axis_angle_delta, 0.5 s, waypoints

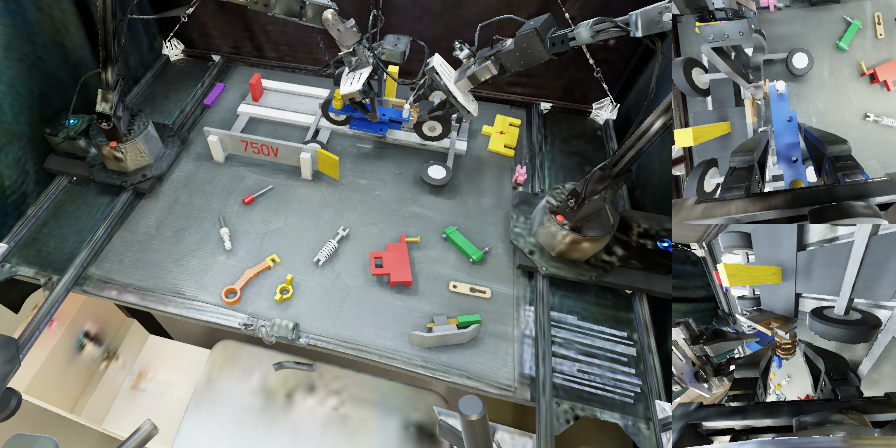R 190 -137 115, 1 71 -71, 0 -71 -71, 33. L 154 -62 130, -1 -49 -87, -100 3 0, 37. Camera -563 -161 708, 57 15 -81, 25 -97 -1

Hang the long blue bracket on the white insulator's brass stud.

right position: -0.1 0.4 -0.2; rotation: -0.27 -0.61 -0.74 0.2; gripper: 1.9
left position: 0.0 0.2 0.0; rotation: -0.86 -0.28 0.42 0.3; gripper: 2.5
